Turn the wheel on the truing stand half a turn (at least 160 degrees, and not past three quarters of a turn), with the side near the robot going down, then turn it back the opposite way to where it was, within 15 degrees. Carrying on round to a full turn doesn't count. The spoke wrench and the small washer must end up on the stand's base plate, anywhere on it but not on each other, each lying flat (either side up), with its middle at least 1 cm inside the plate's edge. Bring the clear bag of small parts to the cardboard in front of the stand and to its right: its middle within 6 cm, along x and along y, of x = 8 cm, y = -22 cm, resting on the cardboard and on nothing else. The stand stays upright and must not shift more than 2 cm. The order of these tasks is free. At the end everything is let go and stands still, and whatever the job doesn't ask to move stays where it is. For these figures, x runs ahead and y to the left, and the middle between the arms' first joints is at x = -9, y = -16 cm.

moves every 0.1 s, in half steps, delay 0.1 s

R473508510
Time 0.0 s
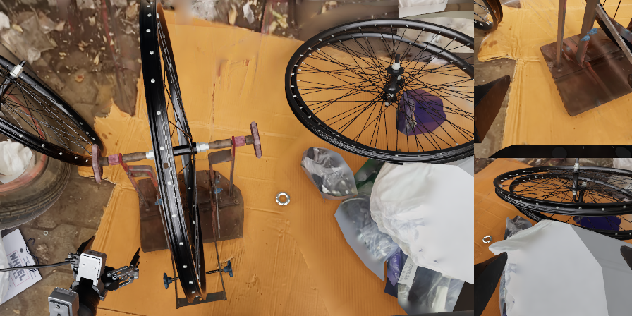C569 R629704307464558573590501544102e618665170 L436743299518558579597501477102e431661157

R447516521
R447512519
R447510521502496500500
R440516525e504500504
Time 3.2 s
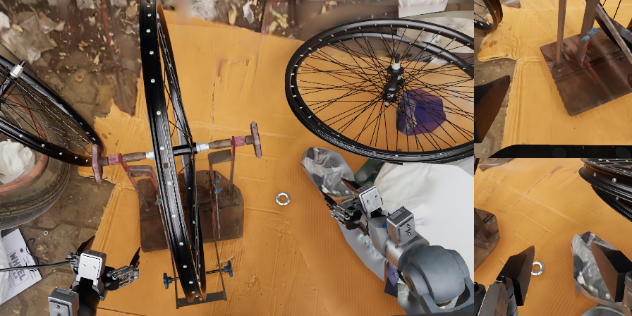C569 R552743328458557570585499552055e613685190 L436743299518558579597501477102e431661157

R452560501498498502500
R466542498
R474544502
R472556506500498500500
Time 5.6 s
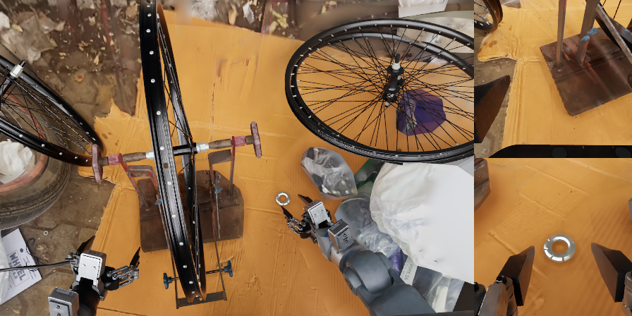C569 R535787331455558568584500555055e602697209 L436743299518558579597501477102e431661157

Re508498508
Re510498507
hold
hold
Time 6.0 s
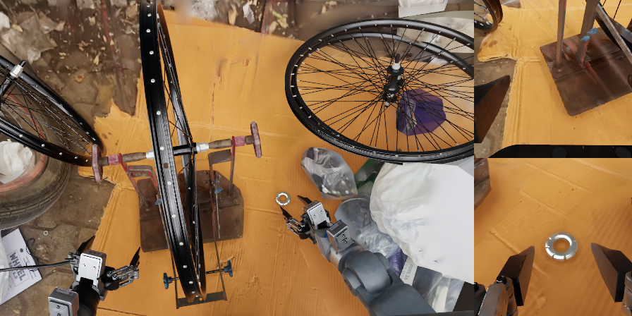C569 R535787331455558568584500555055e603697210 L436743299518558579597501477102e431661157

hold
hold
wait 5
R495512510502498498500
R491522518
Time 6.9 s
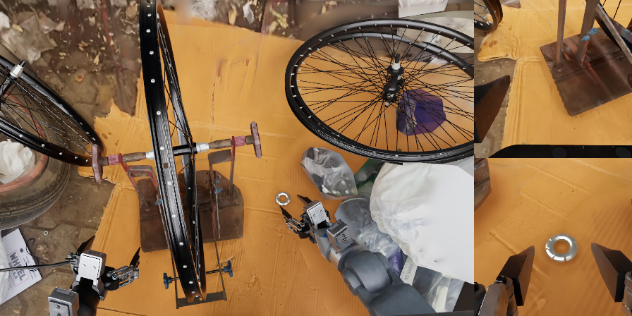C569 R534787332455557568583500555055e602697211 L436743299518558579597501477102e431661157

R489526517
R494518506
R494516504
R494518504e505502520
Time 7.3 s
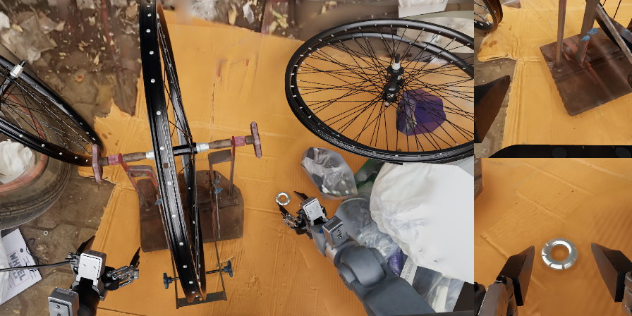C569 R533791335455557569583499555055e601698215 L436743299518558579597501477102e431661157

R492516506e507502522
R498516504
R500512502
R498512500
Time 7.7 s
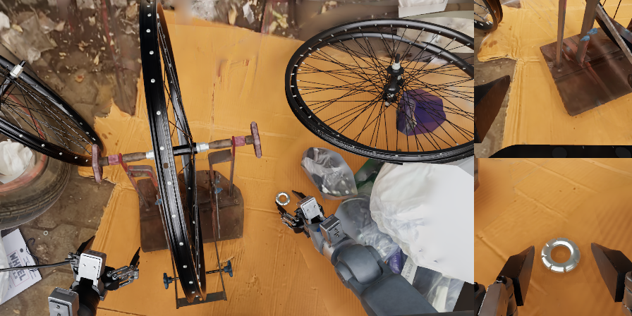C569 R532793336455557568583499556055e601699218 L436743299518558579597501477102e431661157

R494512502
R496514502
R498510500e505500512
R498506498e508498508
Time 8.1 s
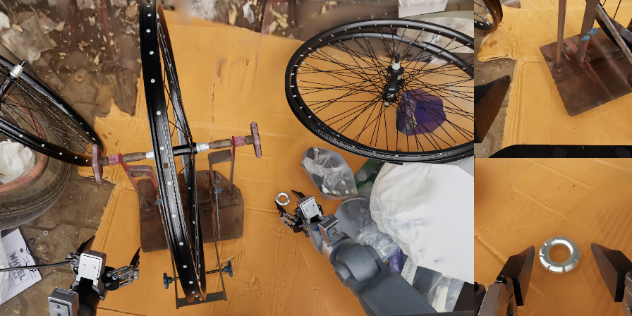C569 R531795337455557568583499555055e600699219 L436743299518558579597501477102e431661157

R500502498500500500494
R500502498500500500494
R500504498498500500488
R500504496498500500488
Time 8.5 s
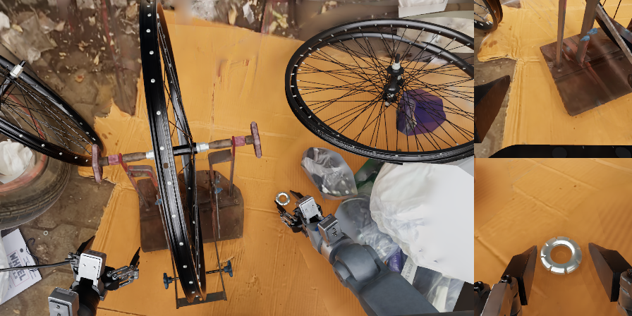C569 R531795337455557568583499556048e601699220 L436743299518558579597501477102e431661157

R500502498500500500488
R500500498500500500488
R500502498500500500488
R500502498500500500488
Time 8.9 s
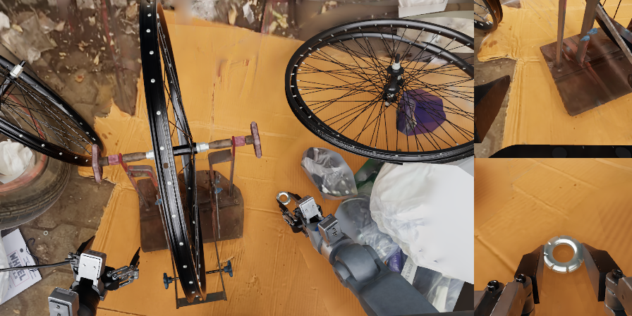C569 R531795337455557568583499556036e601699220 L436743299518558579597501477102e431661157

R500502498500500500494
R500502498500500500494
R500502498500500500494
R500502498500500498504
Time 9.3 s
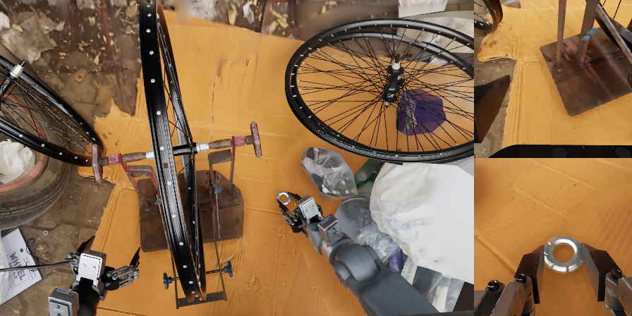C569 R531795337455557569583499555036e601699220 L436743299518558579597501477102e431661157

hold
hold
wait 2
R504484492
R507464486
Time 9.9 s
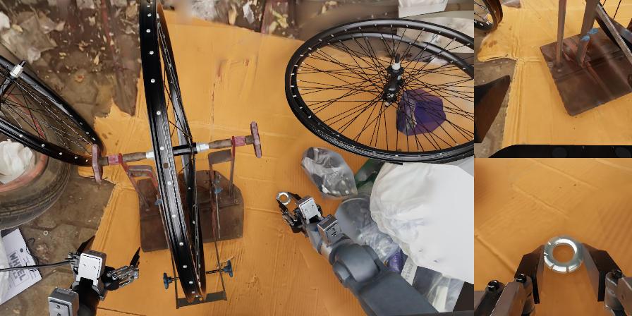C569 R532795336455558568583499556036e602698219 L436743299518558579597501477102e431661157

R492442471500490502500
R472428462502480504500
R452438457502472502500
R442452459502470502500
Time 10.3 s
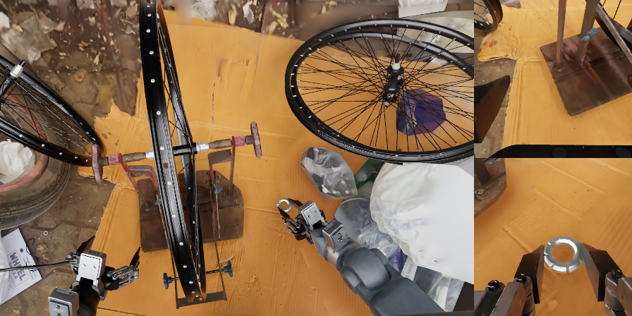C569 R528786327448559561576500565036e609695215 L436743299518558579597501477102e431661157

R450464471502476502500
R451470473502476502500
R444470469504470502500
R453472475504476502500
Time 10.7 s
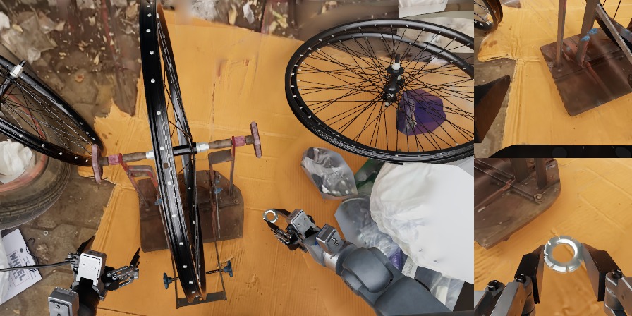C569 R518781319437559550562501578036e613694217 L436743299518558579597501477102e431661157

R451478477502476502500
R442482471502472500500
R449482477502476500500
R452494499502486502500
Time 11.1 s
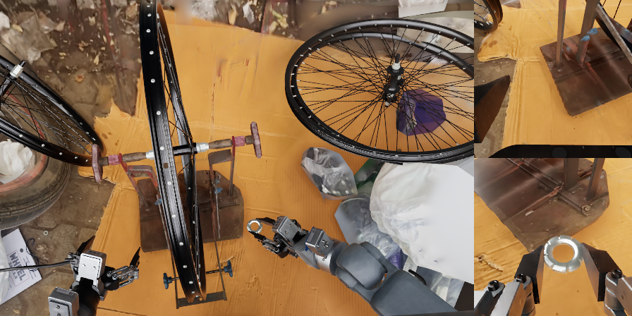C569 R508779312429559539548501588036e613694221 L436743299518558579597501477102e431661157

R451504515502492502500e463520522
R451508519e457520522
R463506516502496500500
R475506519
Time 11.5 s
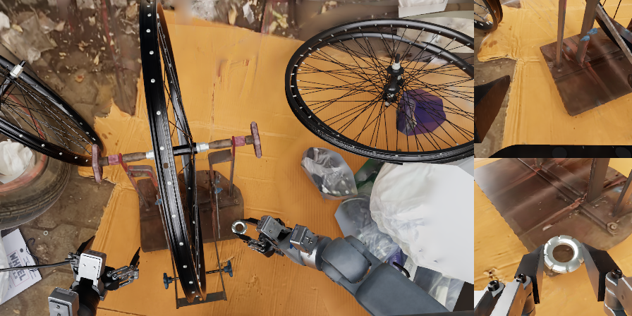C569 R500781314427559536545501589036e608697225 L436743299518558579597501477102e431661157

R477504517
R481504515
R485502513
R487500515
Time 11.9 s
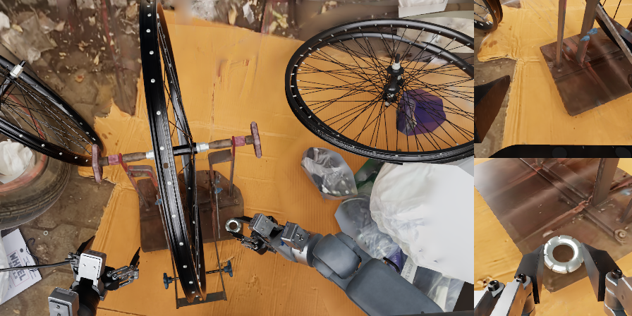C569 R496783315427559535544501590036e605698227 L436743299518558579597501477102e431661157

R489498513
R491498512
R493500510
R491502512
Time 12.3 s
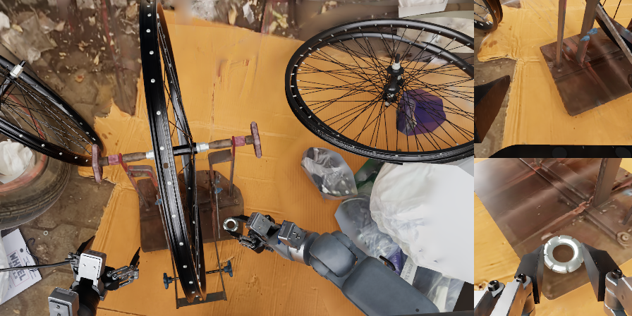C569 R495785316427559535544501590036e603699228 L436743299518558579597501477102e431661157

R493500512
R498498508
R500498506
R500498506500500500518
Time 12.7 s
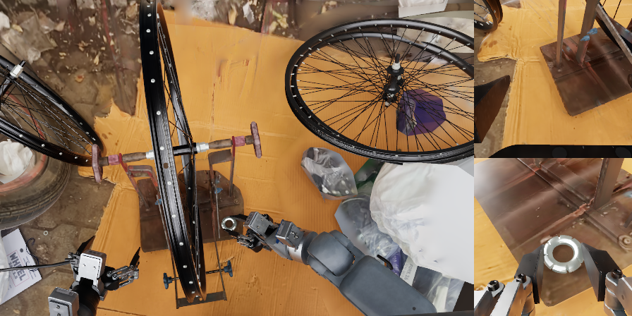C569 R494785317427558536544500590036e602699229 L436743299518558579597501477102e431661157

R500498506500500500518
R498494506502500502515
R498492504
hold
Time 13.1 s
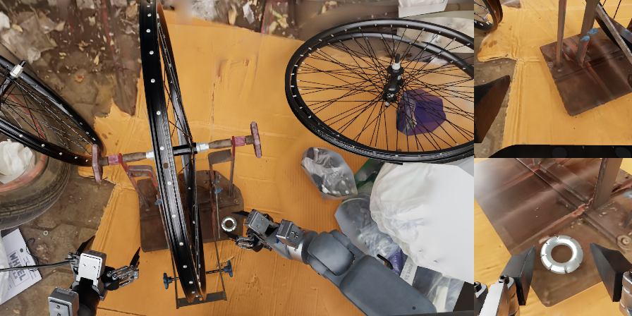C569 R494785317427558536544500590054e603699229 L436743299518558579597501477102e431661157

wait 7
R512484495
R527468488
R551452483500506498500
R565444480498512498500
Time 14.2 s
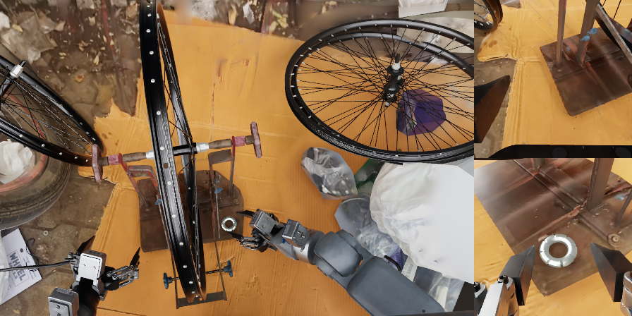C569 R500779315428559537545500589054e607697225 L436743299518558579597501477102e431661157

R562454496496522498516
R555466513496532498516
R551472521496536498523
R551476519494536496515
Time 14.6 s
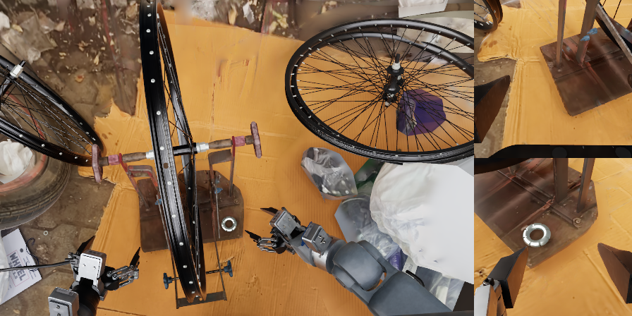C569 R513773317438562549563501578072e612694215 L436743299518558579597501477102e431661157

R549478523494536498529
R551480525494536498522
R557488525494536498515
R555488527494536498500e460506460
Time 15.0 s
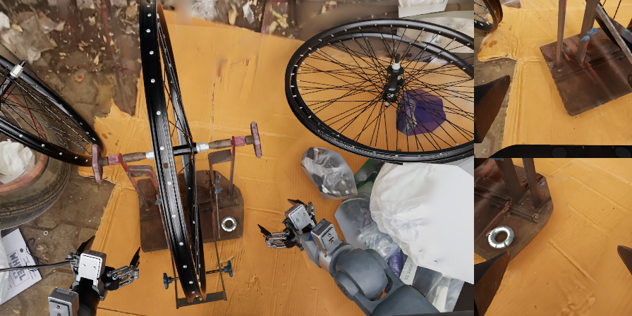C569 R524769322454565560580502559101e608694206 L436743299518558579597501477102e431661157

R556496527494536498500e456508465
R556498527494536500500
R562506528492536500500
R562508530492536498500
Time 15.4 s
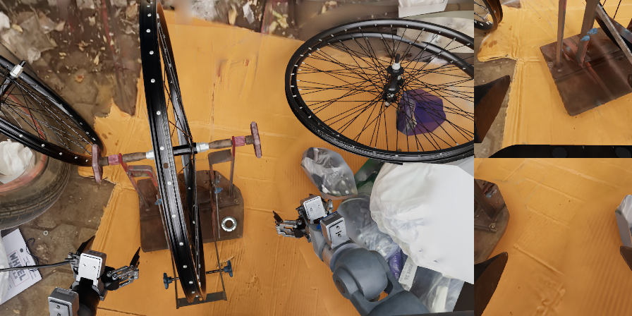C569 R536769327471569566593504537101e601695201 L436743299518558579597501477102e431661157

R562510534494538498500e473510508
R560512532492538500500e481512517
R560512534492534498500
R558510533494534498500
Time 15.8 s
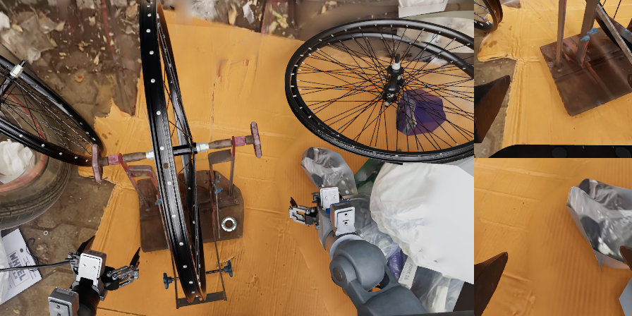C569 R549771334489573568599504512101e595697202 L436743299518558579597501477102e431661157

R537508520496522500500
R527512518496512500500e520504531
R531516520496510498500e536504542
R535512524496508494500
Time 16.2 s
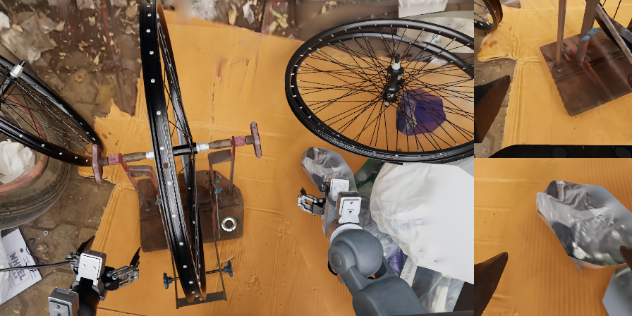C569 R557773338498575567600504498101e592699205 L436743299518558579597501477102e431661157

R521512517496506496500
R513508511e524500527
R512510509e540496532
R512510509498498496500
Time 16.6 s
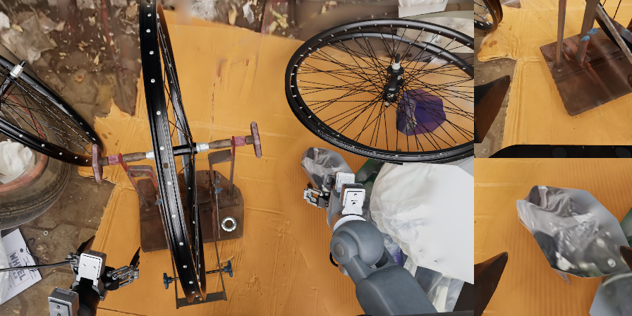C569 R560775340501576565600502495101e596699211 L436743299518558579597501477102e431661157

R508510508
R506510508496498498500e530496530
R508510506e540492532
R511506511
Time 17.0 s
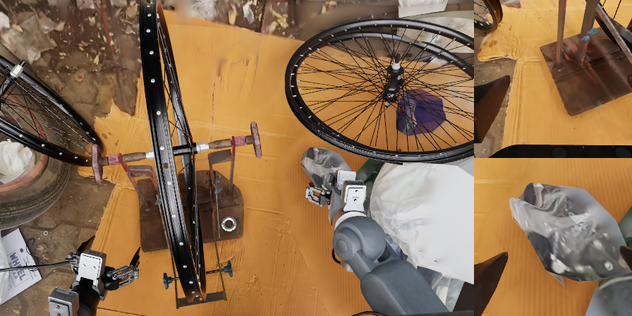C569 R562776342502577564600501496101e601698215 L436743299518558579597501477102e431661157

R506508506
R502506502
Re513496513
Re513496513
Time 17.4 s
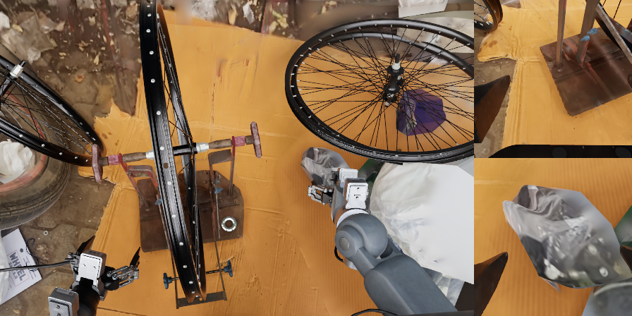C569 R562777342501577564600501496101e604698218 L436743299518558579597501477102e431661157

hold
hold
hold
hold
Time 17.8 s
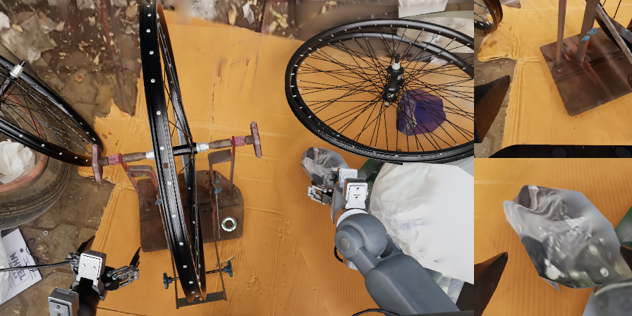C569 R562777343502577564600501497101e605697218 L436743299518558579597501477102e431661157

hold
hold
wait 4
R503520514500498498500
R502540530
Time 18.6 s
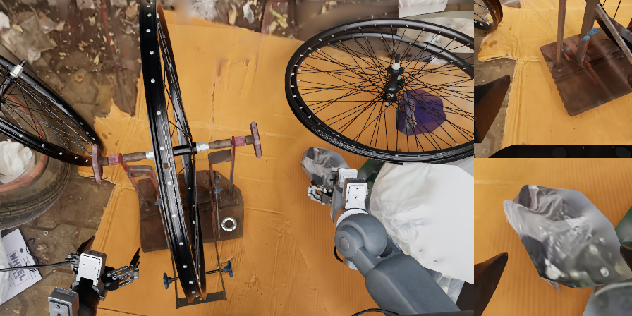C569 R562778344501577564600500497101e605698220 L436743299518558579597501477102e431661157

R504546532
R500542528e498502542
R501536522e502500540
R501530522
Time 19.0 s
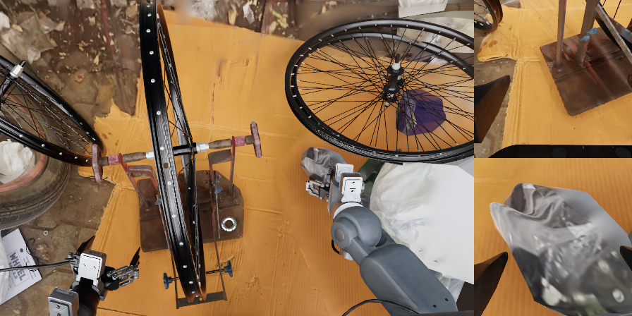C569 R563786350502577564600500497101e604698226 L436743299518558579597501477102e431661157

R484520501
R467510484
R469504482
R467504480
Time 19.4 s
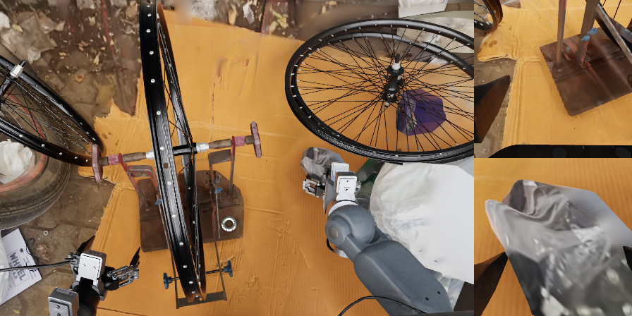C569 R560788350503576564600499497101e602699229 L436743299518558579597501477102e431661157

R467504480e500500502
R463504480e502500504
R469504482
R475502487
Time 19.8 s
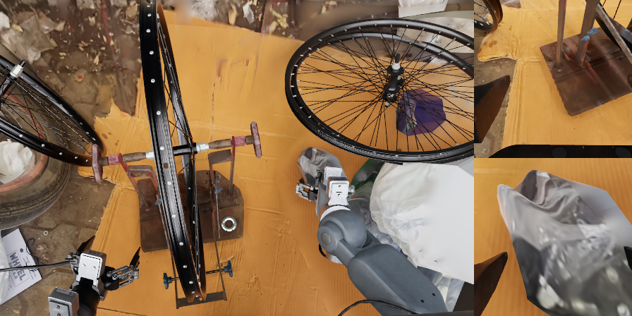C569 R556789347503576564600499497102e602699229 L436743299518558579597501477102e431661157

R477502487
R477502487
R477502489
R477502489e504498506
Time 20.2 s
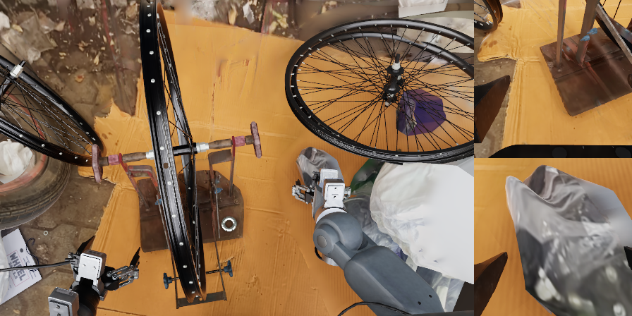C569 R554789346503577564600499497102e601699229 L436743299518558579597501477102e431661157

R479502489e506498508
R484502493
R488502495
R492500496
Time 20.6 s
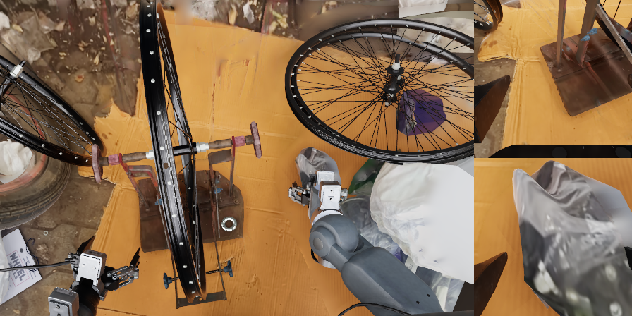C569 R552789345503577564600499497102e602699230 L436743299518558579597501477102e431661157

R492500496
R492500496
R494502498
R494502498
R496502498
R496502498
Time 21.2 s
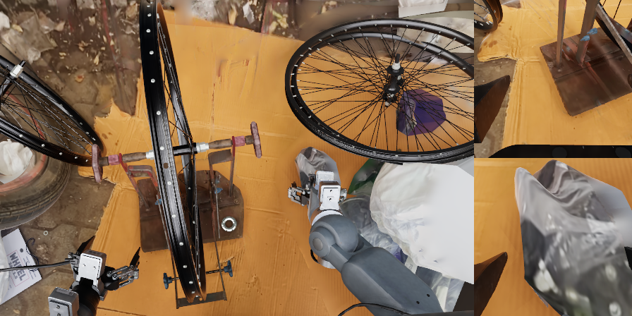C569 R552789345502577564600499497102e602699230 L436743299518558579597501477102e431661157

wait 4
R504500502498494500500
R510500507496488500500
R513498511496486500500
R515494517498488498500
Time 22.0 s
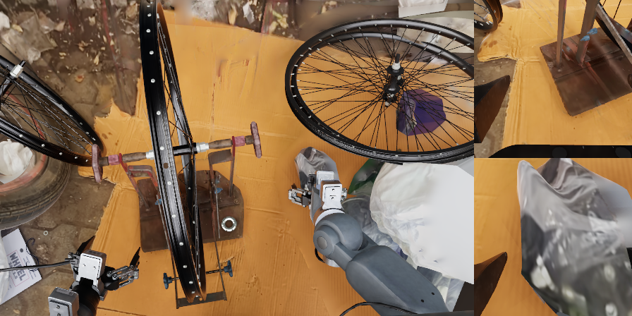C569 R551790345497579562600500505102e605698231 L436743299518558579597501477102e431661157

R515492517502494498500
R515492517502494498500
R517496515500492498500
R521494517500494498500
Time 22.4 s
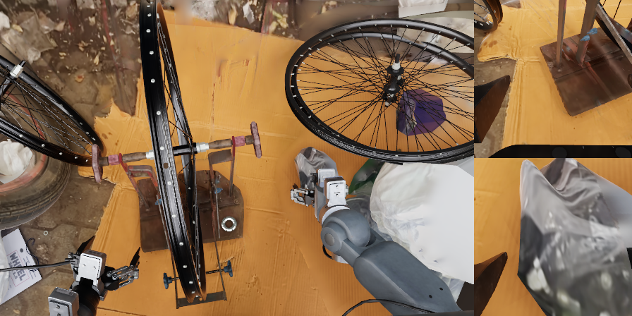C569 R552790346493579561599500511102e608696233 L436743299518558579597501477102e431661157

R521492517500494498500e529486524
R517494515500492498500e531484526
R519492519502494498500
R511494515
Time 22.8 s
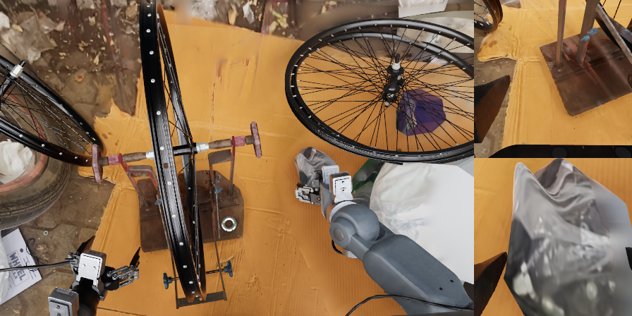C569 R554790348490580560599501516102e612694236 L436743299518558579597501477102e431661157

R511494511
R509494511502502498460
R509494511502502498460
R509494511502500498460
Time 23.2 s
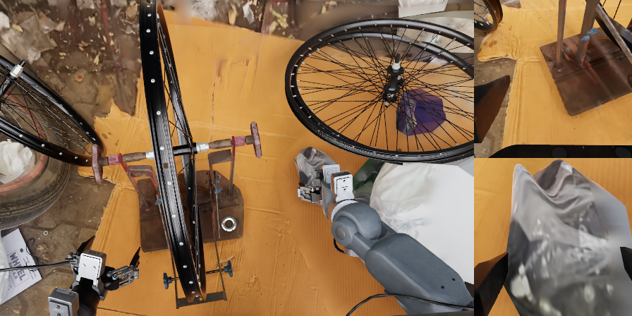C569 R554790348490580560599501516073e613694237 L436743299518558579597501477102e431661157

R509494511502500498460
R508494506500500498460
R504496504500500500460
R504496504500502500460
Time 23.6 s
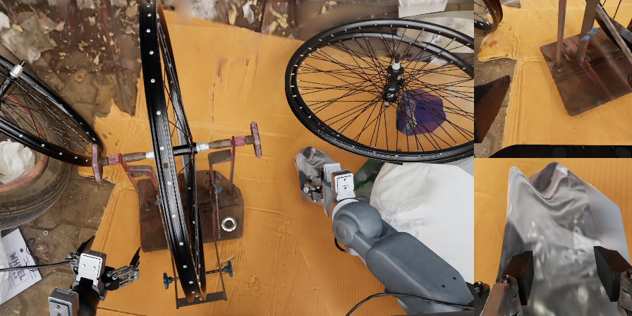C569 R555789348490580560599500516050e613694237 L436743299518558579597501477102e431661157

R504498504500502500460
R502498502500500500460
R498498502500500500460
R498498502
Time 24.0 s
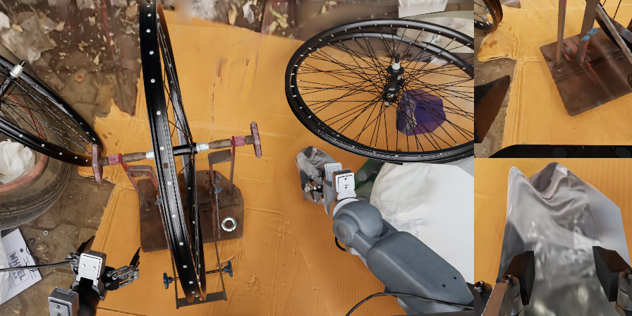C569 R556789348491580560599500516049e614694237 L436743299518558579597501477102e431661157

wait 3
R496478494502498502490
R493458486
R484458461502488502490
R471466442502480502490
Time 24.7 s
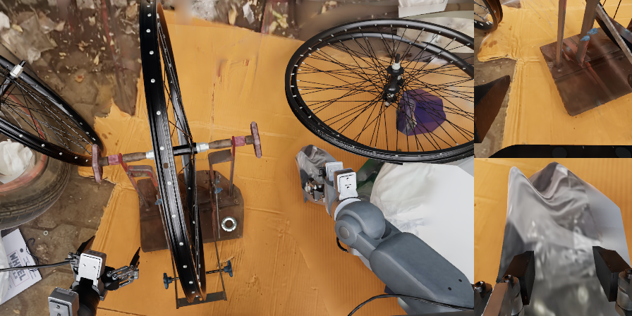C569 R554783346488579561598501519049e617692235 L436743299518558579597501477102e431661157

R473480442500480500490
R469486440500478500490
R470488434500472500490e548468495
R476496434498476500490e546468499
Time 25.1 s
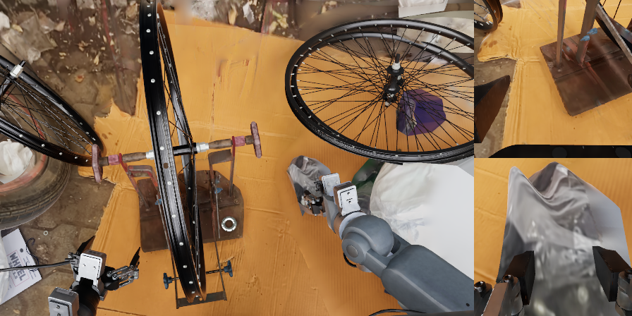C569 R549779335478578558594500534049e624687232 L436743299518558579597501477102e431661157

R476496436498474500490
R470490434500470500490
R477494443500476500490
R476498438500474500490
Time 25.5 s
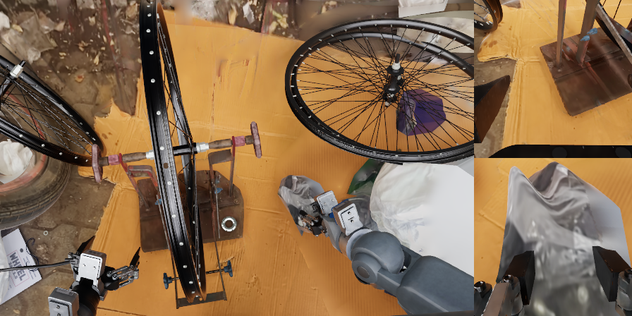C569 R544778323469579553586500550049e632681231 L436743299518558579597501477102e431661157

R476498430500468500490
R485502445498476500490
R485502447498476500490
R482502439500468498490
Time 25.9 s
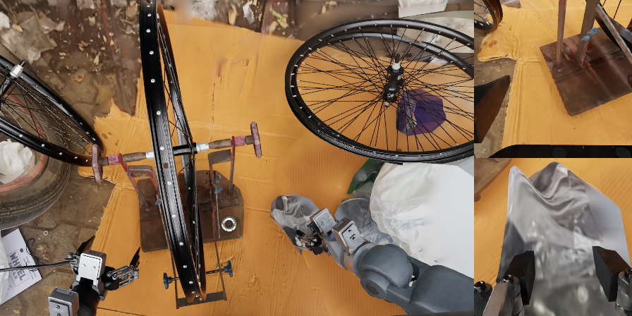C569 R540778313460579546576500565049e637676232 L436743299518558579597501477102e431661157

R482506425498462498490
R484508427498462500490
R488510433498462500490
R490512431498462498490
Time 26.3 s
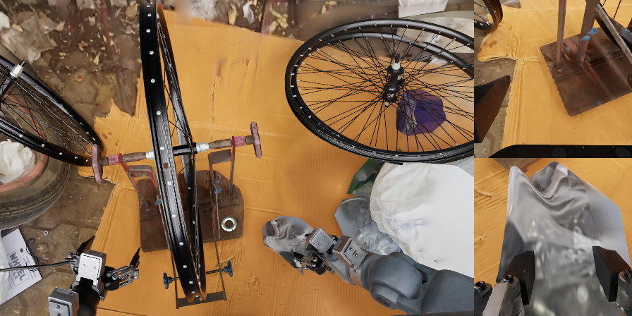C569 R536779298449579533555501584049e641672235 L436743299518558579597501477102e431661157

R492512431498464498490
R492512429496464498490
R492512433496464500490
R492512439498466500490
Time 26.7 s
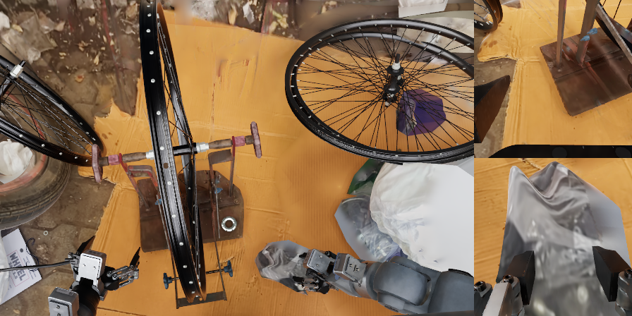C569 R533781285443580517531502595049e643669237 L436743299518558579597501477102e431661157

R498510464500480498490e500500498
R504512466500488500490e503500488
R506512464500490502490
R509516456500488502490
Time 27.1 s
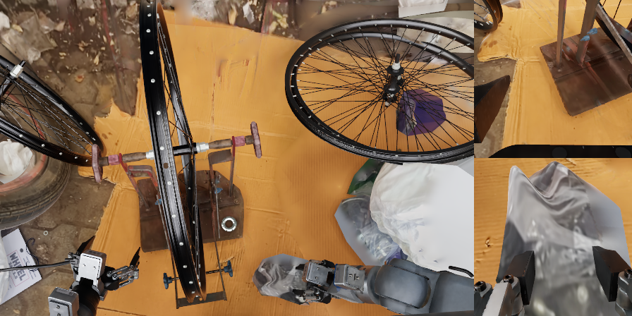C569 R533782279441580511520500598048e644668238 L436743299518558579597501477102e431661157

R512520467500492502490
R512520475
R511520479
R509516482
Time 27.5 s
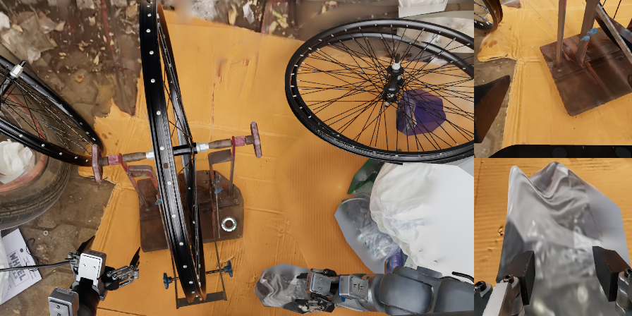C569 R534785275439579510516500599048e644668237 L436743299518558579597501477102e431661157

R505512486
R503512488
R501514488
R503516488
